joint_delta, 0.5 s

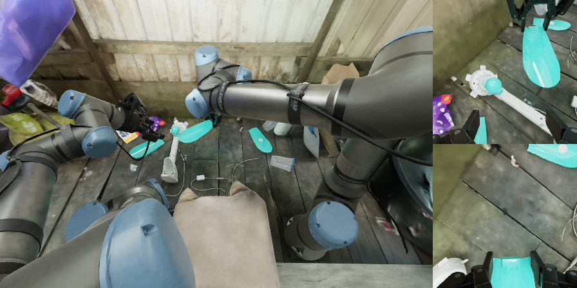R joints -38 -103 -100 -68 89 106, 445 9 162, 0 -6 -100, -80 -59 3, 52. L joints -57 -57 -145 -64 53 85, 368 223 195, 38 -50 -78, -80 -59 -1, 88. Camera -118 0 765, 59 -2 -81, -1 -100 1

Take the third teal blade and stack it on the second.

R503495508494501516487 L345495478630518321501
